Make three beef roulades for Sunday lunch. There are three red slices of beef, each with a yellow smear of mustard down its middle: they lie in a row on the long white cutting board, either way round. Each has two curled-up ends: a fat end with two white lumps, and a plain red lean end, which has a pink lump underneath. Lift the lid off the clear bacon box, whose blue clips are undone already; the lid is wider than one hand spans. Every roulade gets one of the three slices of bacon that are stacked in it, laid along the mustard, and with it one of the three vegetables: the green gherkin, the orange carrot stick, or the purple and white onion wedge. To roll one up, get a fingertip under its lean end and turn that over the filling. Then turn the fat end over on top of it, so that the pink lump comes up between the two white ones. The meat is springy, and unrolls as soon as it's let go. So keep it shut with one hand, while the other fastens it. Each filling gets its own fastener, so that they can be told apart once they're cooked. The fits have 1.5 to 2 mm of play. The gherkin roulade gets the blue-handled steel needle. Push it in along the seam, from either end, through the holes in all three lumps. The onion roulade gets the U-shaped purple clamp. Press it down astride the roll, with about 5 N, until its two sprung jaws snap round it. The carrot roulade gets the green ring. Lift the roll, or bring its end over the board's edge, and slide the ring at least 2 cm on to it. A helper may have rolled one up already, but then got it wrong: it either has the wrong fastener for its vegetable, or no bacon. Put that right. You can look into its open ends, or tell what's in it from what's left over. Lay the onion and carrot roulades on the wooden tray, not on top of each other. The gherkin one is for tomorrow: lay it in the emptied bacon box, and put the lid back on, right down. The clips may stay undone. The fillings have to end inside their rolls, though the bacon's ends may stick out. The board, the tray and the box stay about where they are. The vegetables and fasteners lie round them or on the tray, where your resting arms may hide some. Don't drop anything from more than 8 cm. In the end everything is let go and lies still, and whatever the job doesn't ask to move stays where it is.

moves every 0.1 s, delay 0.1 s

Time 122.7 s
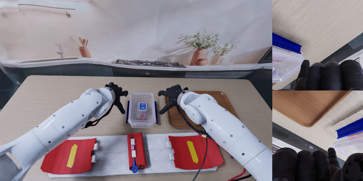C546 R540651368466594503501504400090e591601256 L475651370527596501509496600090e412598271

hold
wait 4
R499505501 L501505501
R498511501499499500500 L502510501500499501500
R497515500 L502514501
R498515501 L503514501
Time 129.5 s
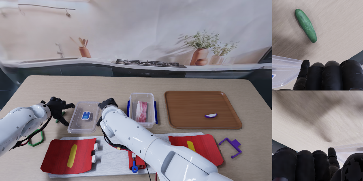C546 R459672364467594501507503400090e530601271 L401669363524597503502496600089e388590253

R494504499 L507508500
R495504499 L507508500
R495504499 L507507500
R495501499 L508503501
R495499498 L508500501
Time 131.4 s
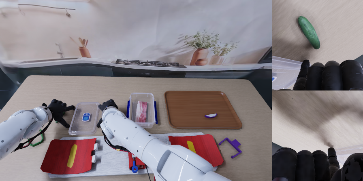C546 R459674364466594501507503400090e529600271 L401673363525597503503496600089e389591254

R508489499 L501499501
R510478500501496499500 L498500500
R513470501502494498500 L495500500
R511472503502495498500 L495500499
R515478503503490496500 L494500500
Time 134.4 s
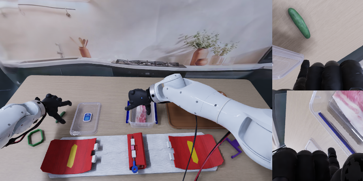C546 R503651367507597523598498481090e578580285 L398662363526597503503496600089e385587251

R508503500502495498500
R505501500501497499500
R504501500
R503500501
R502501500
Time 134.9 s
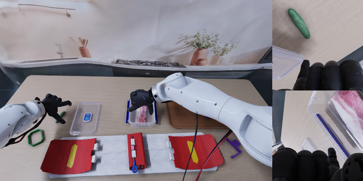C546 R505651367508597525599496485090e578579286 L398662363526597503503496600089e385587251

R502501500
R502501500
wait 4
R502512503500500500477
R502522505500500500477
R502520503500501499491
R501518501
R499517502
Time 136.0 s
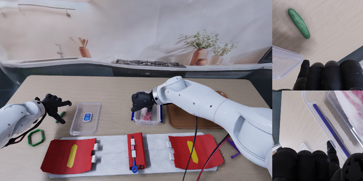C546 R506657369508596525599496485065e574581286 L398662363526597503503496600089e385587251

R500518501
R500514501
R500512500
R501512499
R502513498
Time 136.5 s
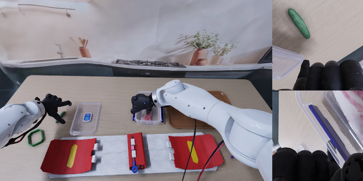C546 R506662370507596526599497485065e570583287 L398662363526597503503496600089e385587251

R503513498
R504514498
R505515498
R505512498
R504509498
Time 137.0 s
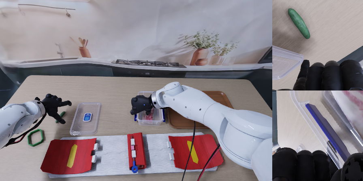C546 R505665371506596526599498485065e567584287 L398662363526597503503496600089e385587251

R504508497
R504508497
R504508497
R504508497
R504508497
R504508497
R504508497
R504508497
R504508497
R504508497
R504508497
R505497497
R506485497
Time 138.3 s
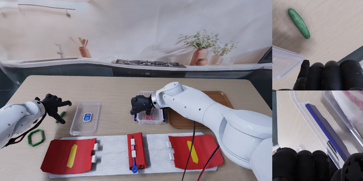C546 R505665371507596526599497485066e567584287 L398662363526597503503496600089e385587251

R513476499
R516469502
R519469503500501500500
R518470503
R510481504
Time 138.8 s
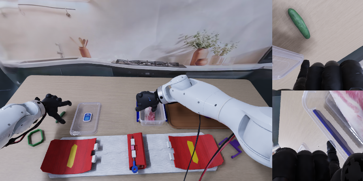C546 R514654369509597524599495484066e578579286 L398662363526597503503496600089e385587251

R503491503
R498498500
R498498500
R499498500
R499498500
hold
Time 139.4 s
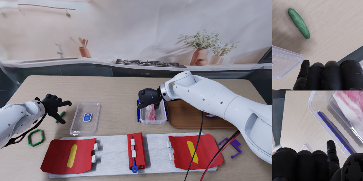C546 R515652370509597524599495484066e580578285 L398662363526597503503496600089e385587251

R499499501
R499499501
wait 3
R503499501
R506499501501499501500
R508499501501498501500
R510500501
R509501500500498499500
R509501500
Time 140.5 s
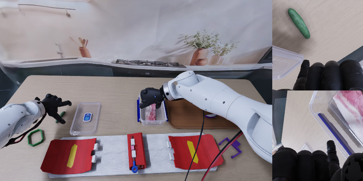C546 R517651370507597525599497486066e581577285 L398662363526597503503496600089e385587251

R507500501
R504500500
hold
hold
hold
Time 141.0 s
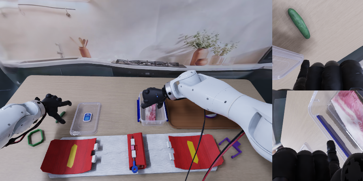C546 R519651370507596525599496487066e581577285 L398662363526597503503496600089e385587251

hold
R501512502
R501523504
R500520502
R499518501
R499516502
R499518501
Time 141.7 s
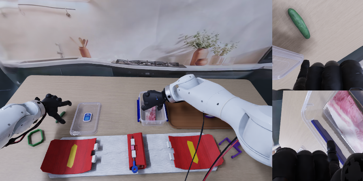C546 R520658372507596526599496487066e576579286 L398662363526597503503496600089e385587251

R499514501
R499511500
R499510499
R498510499
R498509499
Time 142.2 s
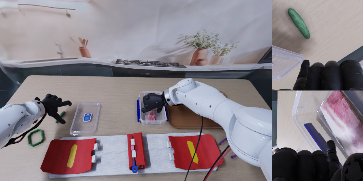C546 R520664373507596526599496487066e571582287 L398662363526597503503496600089e385587251

R498509499
R498509499
R498506499
R498502498
R499501498
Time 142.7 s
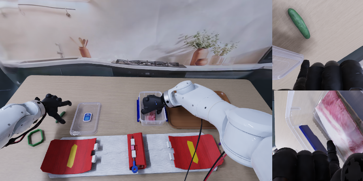C546 R520667373508596526599496487066e567583287 L398662363526597503503496600089e385587251

R499501499
hold
hold
R498500499
R498500499
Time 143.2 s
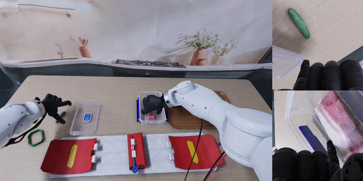C546 R520667373508596526599496487066e567583287 L398662363526597503503496600089e385587251

hold
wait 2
R500500499500500500495
R500500499500500500495
R501500500500500500493
R502501500500500500493
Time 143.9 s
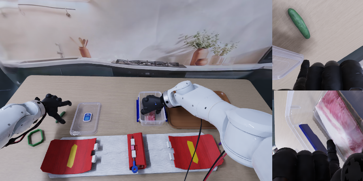C546 R519667373507596526599496487061e567583287 L398662363526597503503496600089e385587251

R502500500500500500493
R501500500500500500493
R500500500500500500493
R501500500500501500495
R501484500500501500495
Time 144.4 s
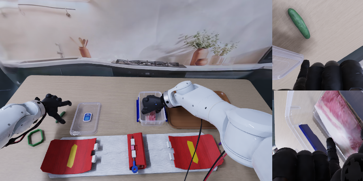C546 R520667373507596526599496487055e568582287 L398662363526597503503496600089e385587251

R501467500500500500507
R500453503
R500451504
R500469503
R501487503
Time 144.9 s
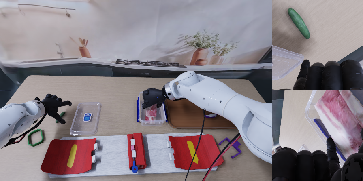C546 R520651372507596526599496487054e579577286 L398662363526597503503496600089e385587251

R501498501
hold
hold
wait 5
R504494495 L513495501501504502477
R508489489 L526490502503509504477
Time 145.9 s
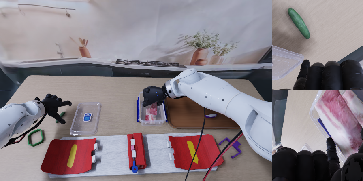C546 R520650372508596525599496487054e582576285 L399662363525597503505496600076e385587251

R513491485500498500500 L535487503504512505491
R514496482 L534487502504511505500
R515499481 L534487502505511505500
R515501480499499500500 L535487502505511505500
R514501480500498500500 L535487502504511505500
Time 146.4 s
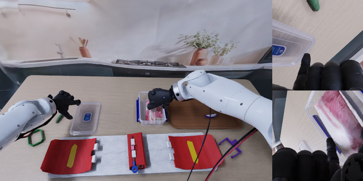C546 R527647364507596526599496489054e592574279 L416656365517598506525490596065e385586252

R514501480 L536487503504511505500
R515501480500498500500 L537488502504512505500
R515501481 L538489502504512505500
R515501481 L538489502504512505500
R515502480499498500500 L539490502504512505500
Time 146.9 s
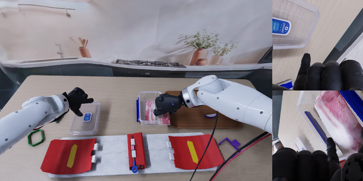C546 R533647355506596526600496491054e600573273 L431651366509599511542486590065e386587255

R515502480 L538491502504511505500
R515502480 L539492502504511504500
R514502479500498500500 L539493501504512504500
R515502479 L539494501504512505500
R515502479 L539494501504511505500
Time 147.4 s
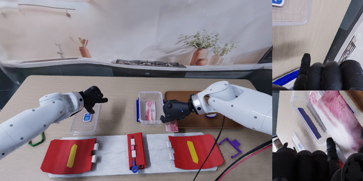C546 R540647346505596526600496494054e607570265 L449647367503599516560485579065e391588260

R515503479499498500500 L540495501504512505500
R515503479 L540496501504512505500
R515503479 L539497502504511504500
R515502478500498499500 L538499502504511504500
R515502478 L538499501504511505500
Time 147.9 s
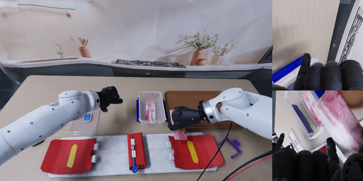C546 R548647336505596527600496497054e614567256 L470645368498597525577486563065e398590268

R515503479 L539499501504511505500
R515504479499499500500 L539499501504512505500
R514506479499498500500 L538499501504511505500
R514508479 L538499501504511505500
R514511480499498500500 L539499500504511505500
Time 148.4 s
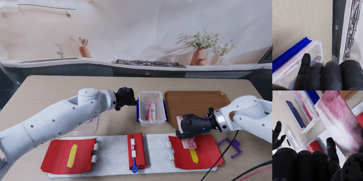C546 R554648327504596527600496499054e617564250 L486645368495595532587489548065e406590274

R513513480 L538499500504511505500
R512516482 L538499500503511505500
R512517482499498500500 L537499501503511505500
R512519483 L538499501504511505500
R512519485 L537499501504511506500
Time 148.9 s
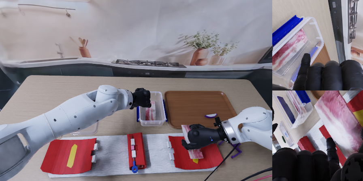C546 R560654319503596527600496502054e619563245 L505645368493592539595494530065e417589282

R508513489 L523500500503507504500
R505512491499499499500 L520499501502506503500
R504513493 L519501501502506503500
R504514492 L522500500503507503500
R502510494 L515500499502505502500
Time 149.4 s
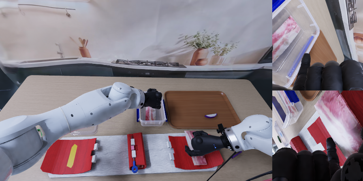C546 R564660315504596527600495502054e619564244 L517645368493589544599499517065e426586286

R501508496 L508505500501504502500
R499508498 L505509500501504502500
R499508498 L503510500502503502500
R499507498 L503508500502503502500
R500506498 L503508499501503502500
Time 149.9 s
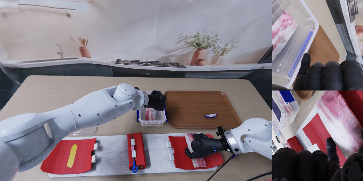C546 R564663315504596527600496502054e619565245 L521648368493588548600502510065e431586288

R499506498 L503508499501503502500
R499506498 L503507500501503501500
R499505498 L502506500501503501500
R500504498 L500503500
R499503499
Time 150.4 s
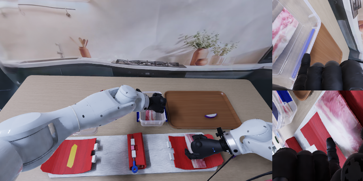C546 R564664315504596526600496502054e619566245 L522651368494587549600504506065e433586288

R499502499
R499502498
R499502498
R499502498
R500502498
R500502498
R499502498
R499501499
R500501499
R500501499
R499501498
R499501499500499500521 L500511504
R499500499500499500521 L499522508
R499500499500499501511 L498529509499501501500
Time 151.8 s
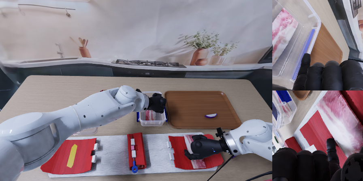C546 R564665315504596527600495503062e618566245 L522653369494586550600504505065e435586288

R500500498 L498530508
R500500498 L498529508500501500500
L498528505
R500499498 L493520500
L489512497
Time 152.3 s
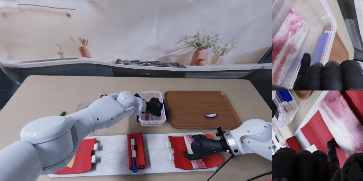C546 R564664314503596527600496503068e618566245 L521665373496586550600504502065e445588287

R500499499 L485506496
R499499500 L482504496
R499495500 L482503496
R500492500 L482502496
R500494500 L488502497
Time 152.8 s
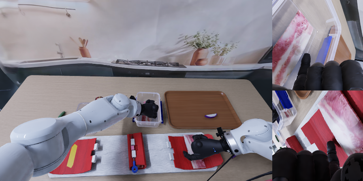C546 R564663314503596526600496503068e619565245 L514667371496586550600504502065e439589286

R500493500 L489503498
R500492500 L491503497
R500491501 L489503497
R500493500 L491502498
R499493500 L494503498
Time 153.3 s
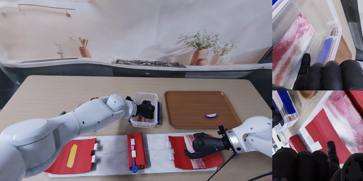C546 R564659314503596526600496503068e620564243 L510667371496586550600504502065e434589286

R500493500 L495504498
R500492500 L495505498
R500493500 L495504498
R499496500 L496503499
L497503499
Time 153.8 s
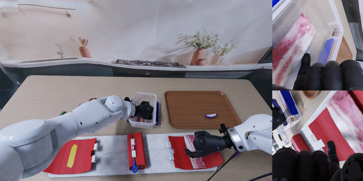C546 R564656314503596527600496503068e620562242 L509668370496586550600504502065e432589285

L498502500
L498502500
L498502500
L498502500
L498502500
L499502499
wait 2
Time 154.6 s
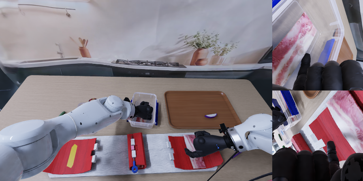C546 R564656314503596526600496503068e620562242 L509668370495587550600504503065e433590285

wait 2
L502502501500504500495
L504504502500508500495
L504504503500510501493
L504505503500510501493
L502503502500506501493
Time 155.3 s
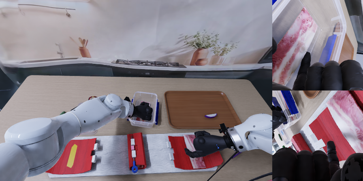C546 R564656314503596526600496503068e620562242 L510669370502587550600503491057e437589286

L501502501500501501493
L500501500500500501493
L500501500500500501495
L500491500500500501495
L500480500500500501507
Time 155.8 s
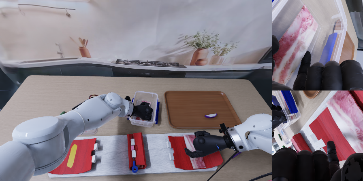C546 R564656314503596526600496503068e620562242 L510670370502587550599504489055e439588287

L500465501
L501457502
L502458502
L502463502
L501478502
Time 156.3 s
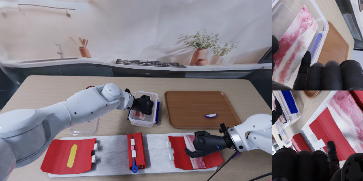C546 R564656314503596526600496503068e620562242 L510655370501587549599505489055e429583289

L501490502
L501497501
L501498500
L501498500
L501498500
L501498500
L501498501
hold
L501498501
L501498500
L501498500
L501498500
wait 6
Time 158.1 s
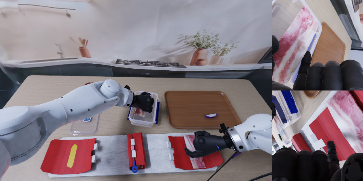C546 R564656314503596526600496503068e620562242 L510651370502587550599505488055e425581289

R505497506499506500495 L493494495
R509495512498511501495 L486488490500499500500
R512494516498513501493 L477491486
R513495515498513501493 L473497482500499499500
R513496515499513501493 L470502479500498500500
R514498515499513501493 L470503477
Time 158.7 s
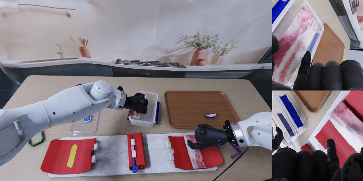C546 R568654320505597522599499484058e620562241 L501647365501586550599504490055e413579285

R514499515498513501493 L471502477499499500500
R514500516498514501493 L470502478
R513501516498514501493 L470502478500498500500
R512501515498513501495 L470502478
R511501515498512502500 L471502478500499500500
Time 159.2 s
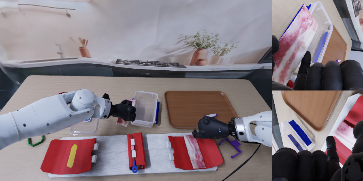C546 R575653328508598517592500461043e621562241 L487647354500587550600504493055e398578276

R511501516498513502500 L470502479500498500500
R512502516498513501500 L470502478
R512501515499513501500 L470503477
R512501515499513501500 L470504477499499501500
R511501515498513501500 L470504477499498501500
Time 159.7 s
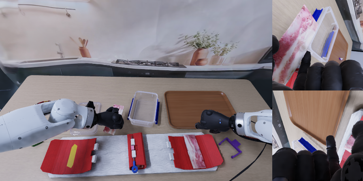C546 R581653336508599513580501440041e620563242 L472647344499586550600504495055e386574266

R511501516498513502500 L471505477
R511501516498513502500 L470506478500498500500
R512501516498513501500 L470507477
R510501516498512501500 L470508477
R510501515498512502500 L471510477499499500500
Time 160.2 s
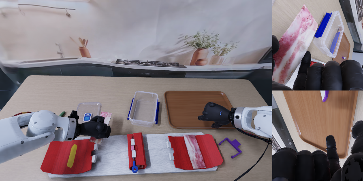C546 R588653344507600506562500422041e619565244 L457649333498586550600504498055e377569253

R511502515498513502500 L471511477
R512503516499513501500 L471512476499498501500
R511503516499513501500 L471512477
R510504515498513502500 L472513477
R510505515498513502500 L471514478499499500500
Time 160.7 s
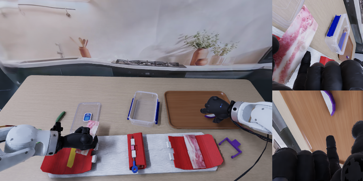C546 R593654351506600502544500410041e618567247 L444652325496586550600504500055e373564244

R510506515498513501500 L470515478499498500500
R510506515498513501500 L471514478
R505503510499508501500 L481510484
R504503508500506501500 L484509487499499501500
R506504508499507501500 L485509488
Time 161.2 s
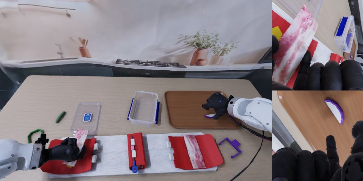C546 R598656357503600499525498403041e615571251 L433657316496586550600503502055e371561238

R506504508499507501500 L483510487
R504503507499505501500 L487508490499499501500
R503502507500505500500 L492509493
R503502506500505500500 L496510496
R502502505499504501500 L498511497
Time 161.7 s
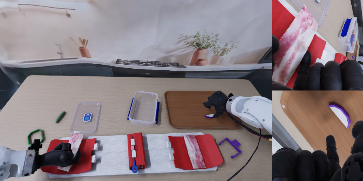C546 R600657360502600497516497401041e614572253 L427660313494587550600504504055e370560236

R503502505499504501500 L500510497
R503502505500504500500 L499510497
R502502505500504500500 L499510497
R501502504499503501500 L499509497
R501501503 L500506498
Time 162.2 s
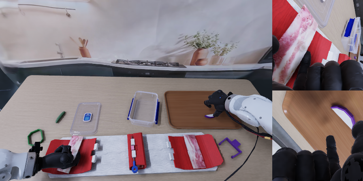C546 R602658362501600496510496401041e612574255 L426664312494587549600505504055e371561237

L501503498
L501502498
L501502498
L501502498
L501501499
L501501499
L501501499
L501501499
L501501499
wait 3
R500506499 L500499499500500500520
R501512499 L500497500500500500520
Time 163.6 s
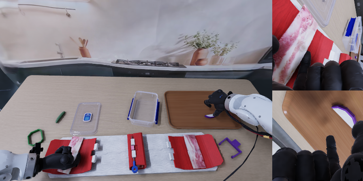C546 R602659363500600495509495400041e612574256 L426665312494587550600504504056e371562237

R502517498501501499500 L500496499500500500510
R502519497 L498498497
R500519496 L498495498
R500518496 L498492499
R501511497 L499493501
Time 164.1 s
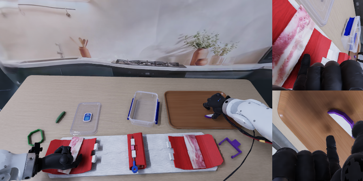C546 R603665363501600497507497400041e610577257 L427663311495587549600504503067e371561237

R500508497 L499491502
R500505499 L499490501
R500506499 L499489502
R500506498 L499490502
R500506498 L499490502
